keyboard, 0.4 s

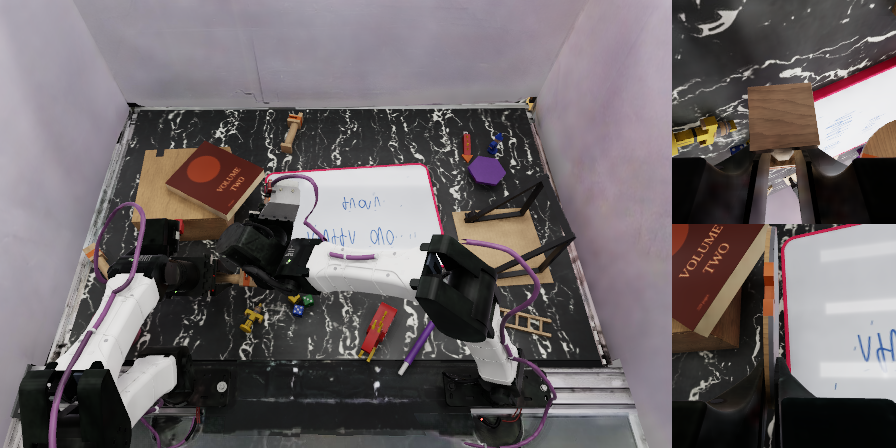R -132 775 458, -13 38 92, 97 24 4, 5. L -225 861 376, 22 91 36, 3 -38 92, 19. Camera 930, 1 86 51, 100 -1 0

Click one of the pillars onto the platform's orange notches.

R> x5 L> d22 r4 w5 i9 e3 j4 x19
